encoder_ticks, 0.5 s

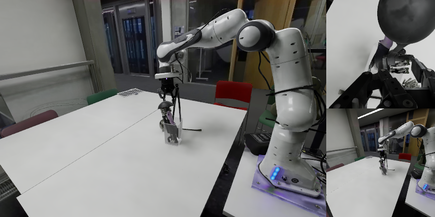R joints -5 20 0 -94 16 98 51, 590 17 288, -24 28 -93, 86 51 -7, 42. Camera 90 750 657, 54 -73 -41, -81 -58 -5
1996,2275,2044,978,2229,3165,2626,42

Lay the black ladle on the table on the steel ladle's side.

1997,2304,2045,1017,2246,3138,2659,42
